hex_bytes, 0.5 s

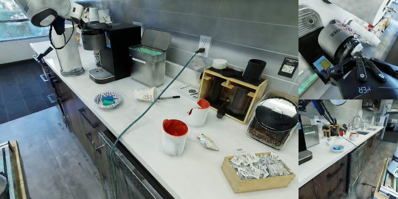R -385 156 1070, 8 49 87, -46 -75 47, 0. Camera 512, 0 54 84, 100 -1 0

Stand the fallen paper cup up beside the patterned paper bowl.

6F979857C89295B4E6821
